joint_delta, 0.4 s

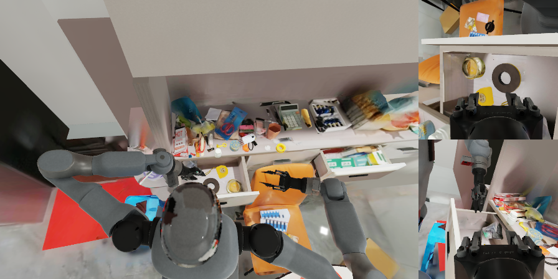R joints -150 21 103 111 62 23 -73, 286 -278 96, 24 93 -28, 94 -16 30, 46. L joints 128 32 -84 -136 -3 -1 39, 306 17 -8, 13 -55 -83, -19 81 -56, 53. Camera -84 -32 1027, 52 1 -86, 6 -100 2

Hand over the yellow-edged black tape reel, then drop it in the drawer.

done
